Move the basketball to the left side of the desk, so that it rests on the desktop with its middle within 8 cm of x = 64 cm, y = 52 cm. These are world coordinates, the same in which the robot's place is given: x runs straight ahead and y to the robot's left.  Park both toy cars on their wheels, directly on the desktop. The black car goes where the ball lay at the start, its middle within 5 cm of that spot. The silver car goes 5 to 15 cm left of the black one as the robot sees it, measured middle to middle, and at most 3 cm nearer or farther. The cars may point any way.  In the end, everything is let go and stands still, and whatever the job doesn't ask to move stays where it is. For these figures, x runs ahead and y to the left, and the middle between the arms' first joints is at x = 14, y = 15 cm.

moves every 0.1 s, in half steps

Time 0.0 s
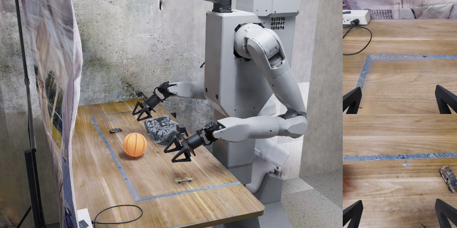C520 R453692749426561472466502594089e581681824 L497694634413538468465501594089e644681694

R498500489500488500485 L491500514501510498485
R498504476501474498485 L479500539504522495485
R491502471504456499493e406454608 L469500551503538492493
R486500469506446502500e374434631 L460494558501548492500
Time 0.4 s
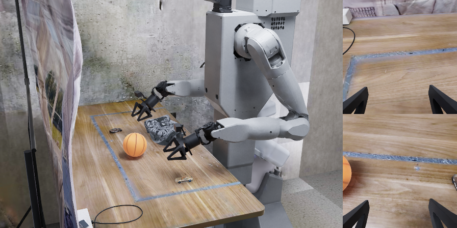C520 R453692745432561460451503587073e574677832 L494694640411542484482500598073e644681686

R486500461506432502500e346410644 L461494556500552489500
R488502455504420499500e323390644 L462492552498554489500
R485502454506408500500e302374637 L464492553498556489500
R484500456508398501500e286362621 L464494553498558489500e453490353
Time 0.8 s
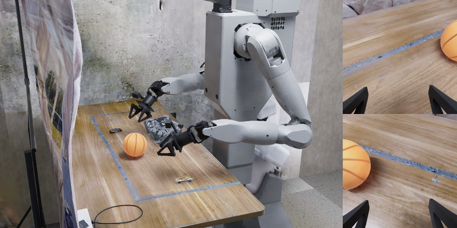C520 R452692737445560442429503570073e558669846 L486693651414549516518500598073e639681662

R481500457508390501500e279360599 L463494555496560488500e437482350
R478500467510392502500e291370573 L463494555493562489500e422476351
R476500485512406502500e320388552 L475494534494542494500e443482399
R474498491511412504500e341404530 L472492530492542493500e433478404
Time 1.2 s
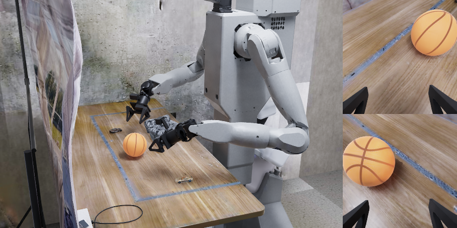C520 R452691729470560426408503539073e538659853 L481693659427555541549501587073e628678639

R477500498512422502500e367422516 L484496526496528494500
R478500496509426503500e378440496 L479500535496536492500e437480433
R477498498509436503500e398454487 L486496527498526495500
R477498492508436503500e404468472 L477498534493536495500e429480443
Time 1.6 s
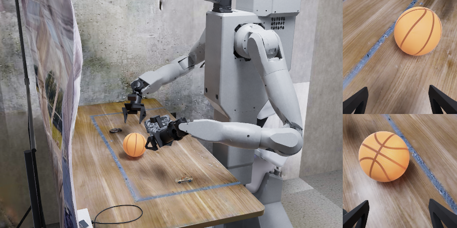C520 R451692727494562421400501508073e523652853 L478693665439559553566499576073e618676629

R478498490506446502500e418480468 L482496526496526499500
R479498482505446504500e421488454 L471494532493536495500e423480453
R480496484505456504500e435494457 L484496528497526497500
R482496472503450503500e433502444 L479500535495532496500e431484469
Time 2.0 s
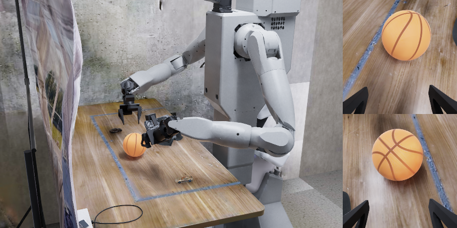C520 R450692725518564425403501478073e512650847 L474693670451561562579499562073e607673622

R484496462501448503500 L472498543492536497500
R486498461499458502500 L469498538492528497500
R488500462499470502500 L471494534496520501500
R492500476499488502500 L485496524500510500500
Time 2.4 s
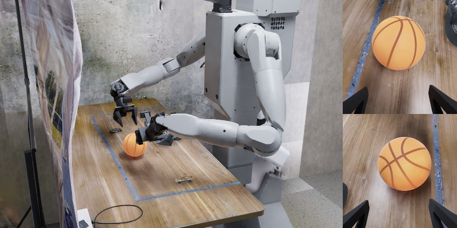C520 R448691718535564431411499454073e502651837 L469692675462565566587502549073e595671619

R497502490 L496498516
R501508503 L506504513
R502508505 L506506513
R502508505 L506504513
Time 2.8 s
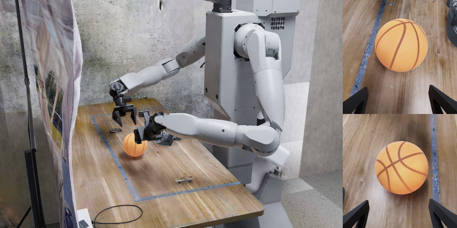C520 R448691717535563431412499453073e501652835 L468692675462565566588502548073e594671619

R503506503 L506502513
R502506501 L505502510
L504502508
L502502505
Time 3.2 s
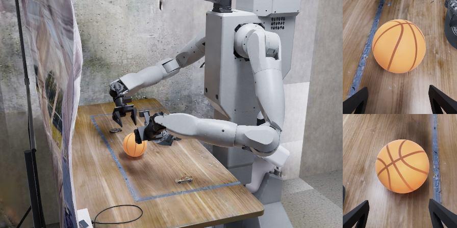C520 R448692718535564432412499453073e502651836 L468692676463565567588501548073e594671619

hold
hold
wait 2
R501518498 L499518504
R501538492 L494536511
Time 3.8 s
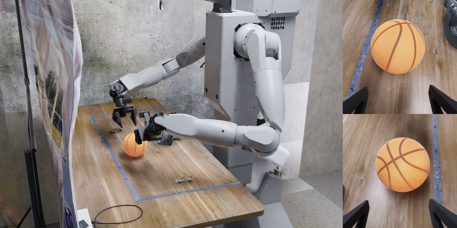C520 R448694718535564432412499453073e502652835 L468694677464565567588501547073e594672620

R504552489 L489550517
R509552480 L486552521
R510550478 L483546524
R506548477 L481544523
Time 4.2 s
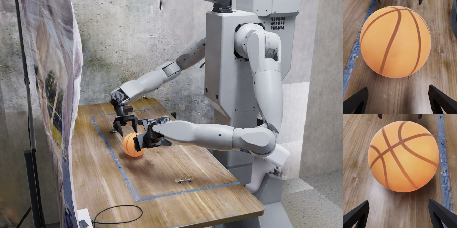C520 R449704715535564432412500453073e503656831 L467705682464565567588500547073e592674625

R508544471 L479542529
R512542466 L475538534
R518528462 L474524535
R518516462 L473510533
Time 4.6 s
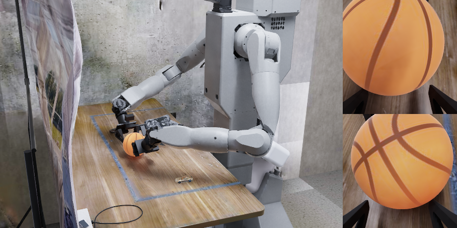C520 R451712710535565432411499454073e504659827 L464713688465565567588499547073e590677630

R509504474 L481500519
R509496480 L486494514
R510488484 L491486512
R510480484 L493480512
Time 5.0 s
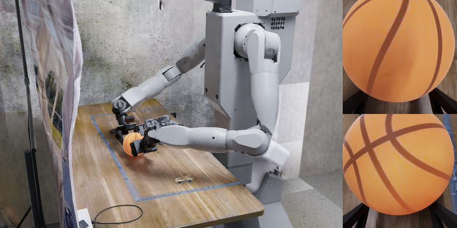C520 R451713709534566433411500455074e504660826 L462714689465566566588499548074e588677631

R511464481 L495464509
R512450479 L494448506
R515442471494498498500 L497440497502500505500
R519442464494496498500 L499440491502500505500
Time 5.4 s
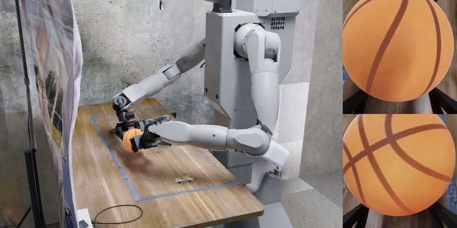C520 R452707708533567433410500456074e503659827 L463707688465566566588499548074e588677629

R520460469494496498500 L499460496
R516476478494496498500 L497480503
R515486482494496498500 L495490509
R515486482494496498500 L496490511
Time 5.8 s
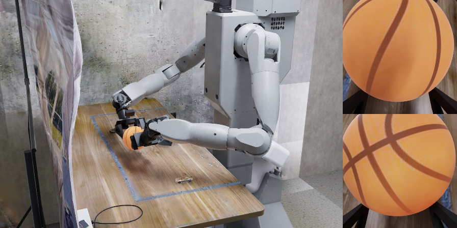C520 R452705706533567433411499455074e502659826 L463704686464566566588500548074e589676628

R515486482494496498500 L497490509
R514486484494496498500 L497490509
R515486482494496498500 L496490511
R515486482494496498500 L497490509
R514486484494496498500 L497490509
R514486484494496498500 L496490511
R514486484494496498500 L497490509
R515486482494496498500 L497490509
R520484467494496498500 L501488496
R523480453494496498500 L507486481
R533478427494496498500 L517484453
R542478407494496498500 L520480437
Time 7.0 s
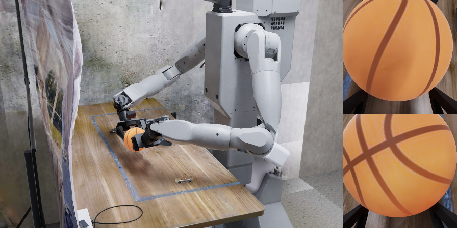C520 R454705700533567433410500456074e502660822 L465703680465566566588499548074e591674624

R548472385494496498500 L529482419
R552470374494496498500 L532484405
R554470368492494497500 L535488396
R554472368492494497500 L535492396
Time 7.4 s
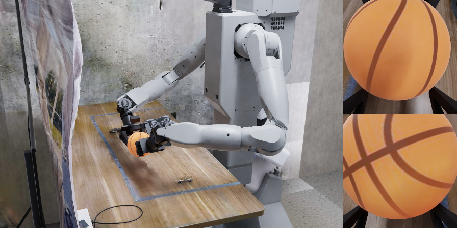C520 R461703679532567433410500456074e500665808 L472700659464566566588500548074e600668615

R555474371494494498500 L537496396
R557476372494494498500 L537498396
R557476372492494497500 L537500396
R555478371493494495500 L535500396
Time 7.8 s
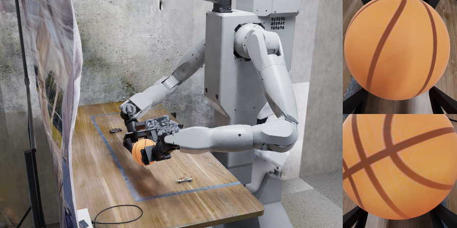C520 R468703657533566433410500456074e500668791 L479700637464566566588500548074e607660607

R557480372495494496500 L535502398
R555480371494494498500 L535504396
R557482372494494498500 L535506398
R557484372494496498500 L535508398
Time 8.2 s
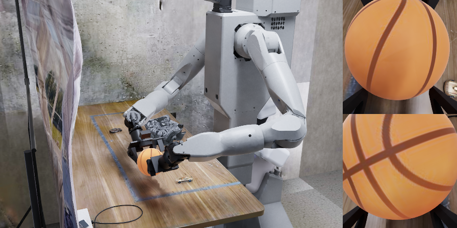C520 R475704635533566433410500456074e501669771 L487701615464566566588501548074e612654601

R556490374494496498500 L535514398
R556492374494494498500 L535518398e506488489
R551498382494494498500 L531522407e498496495
R546502391494496498500 L525528418
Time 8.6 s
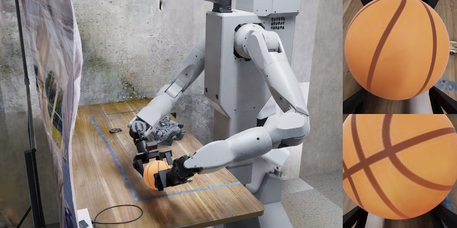C520 R483708614534566433411500455074e505667752 L494705594464566566588500548074e613651599

R537504415494496498500 L516530444
R530504434 L510526461
R519500454 L498518482
R514502467 L496516494
